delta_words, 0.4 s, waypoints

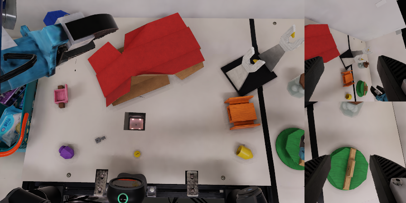R 435 550 54, 28 81 51, 96 -24 -15, 57. L -96 315 206, 69 40 61, 59 -79 -15, 79. Camera 700, -1 96 27, 100 1 0

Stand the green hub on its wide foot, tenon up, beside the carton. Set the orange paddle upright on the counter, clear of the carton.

R right 6 down 21 near 31 cw 9 tipleft 10 close 5 L right 57 up 7 away 7 tipnear 8 cw 2 tipright 11 close 7
